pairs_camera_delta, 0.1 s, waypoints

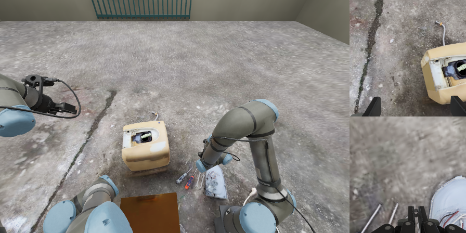R 242 349 1134, -3 66 75, 98 18 -11, 9. L -495 -17 638, 0 23 97, 100 -1 1, 88. Camera 1191, 3 -66 -75

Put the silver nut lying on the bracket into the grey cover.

R: position x=+98 y=+95 z=-12 rotation rx=-0.3 ry=+3.6 rz=+4.0 grip=-9
